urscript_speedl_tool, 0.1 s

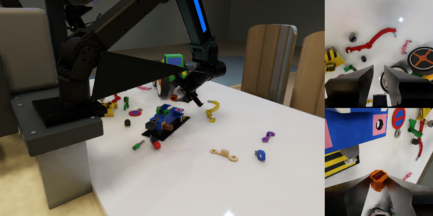R 46 300 854, -49 67 55, -62 -72 31, 24. L -304 159 1047, 34 90 27, 29 -37 88, 18. Camera 383, 0 37 93, 100 0 0

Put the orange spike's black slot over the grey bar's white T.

speedl(in_tool([-0.016, 0.075, 0.075, 0.13, 0.26, -0.27]), a=5) # right
rq_move(218) # right
speedl(in_tool([0.000, 0.000, 0.000, 0.00, 0.00, 0.00]), a=5) # left
rq_move(203) # left
